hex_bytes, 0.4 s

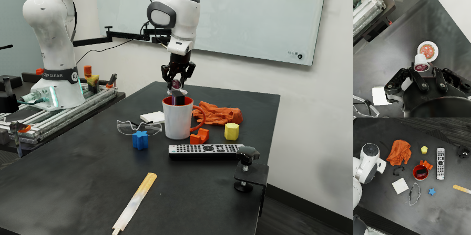R -4 323 1114, -14 96 26, 87 0 49, 51. Camera 387, 0 38 92, 100 0 0

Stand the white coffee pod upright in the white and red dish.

8D390480F81E46C6E7E12
